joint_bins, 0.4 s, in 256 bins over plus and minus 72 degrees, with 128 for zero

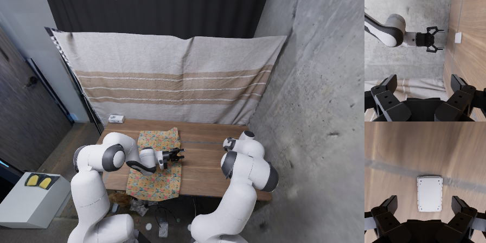R joints -25 28 0 -113 0 142 7, 554 -510 83, 0 0 -100, -98 -22 0, 85. L joints 16 31 -30 -129 -106 111 -152, 516 -88 190, 22 -98 0, -1 -1 -100, 85. Camera -93 -70 1160, 70 0 -72, 4 -100 3

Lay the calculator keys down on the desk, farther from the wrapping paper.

128 128 128 128 128 128 128 254 128 128 128 128 128 128 128 254
